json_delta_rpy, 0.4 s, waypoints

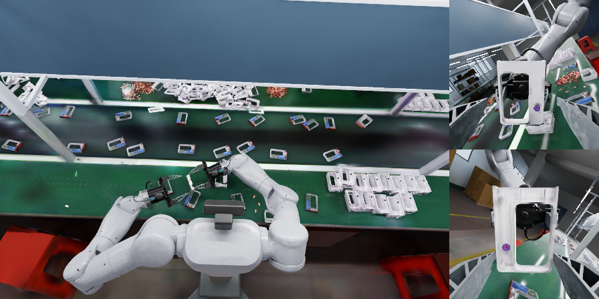R 328 153 189, -43 90 0, 78 38 50, 63. L 297 189 208, 44 -90 0, -78 -38 -50, 83. Camera -147 10 1258, 52 -1 -85, 3 -100 3

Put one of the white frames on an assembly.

{"right": {"position": {"x": 0.2, "y": 0.1, "z": 0.1}, "grip": 0.62}, "left": {"position": {"x": 11.8, "y": -24.5, "z": 4.1}, "rotation": {"roll": -0.3, "pitch": -0.3, "yaw": -0.1}}}
